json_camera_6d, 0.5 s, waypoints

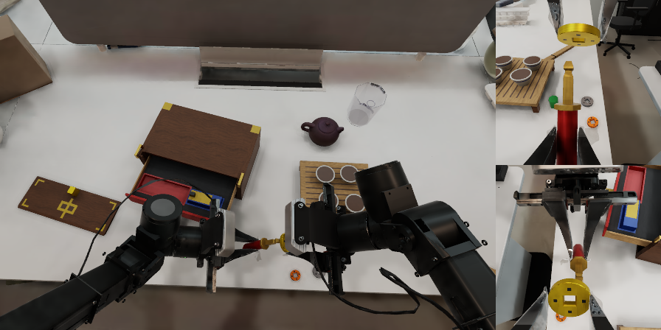R 79 133 549, -72 28 64, 4 -90 43, 34. L 7 156 613, 96 13 26, 1 89 -45, 16. Camera 750, 0 -44 -90
{"right": {"position": [0.079, 0.133, 0.549], "rotation": [-0.696, -0.334, -0.636, 0.036, -0.901, 0.433], "gripper": 0.034}, "left": {"position": [0.007, 0.156, 0.613], "rotation": [0.290, -0.433, -0.854, 0.006, 0.893, -0.450], "gripper": 0.016}}

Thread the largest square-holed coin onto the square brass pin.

{"right": {"position": [0.076, 0.132, 0.548], "rotation": [-0.677, -0.339, -0.653, 0.027, -0.899, 0.438], "gripper": 0.000}, "left": {"position": [0.008, 0.158, 0.605], "rotation": [0.262, -0.416, -0.871, -0.033, 0.898, -0.439], "gripper": 0.000}}
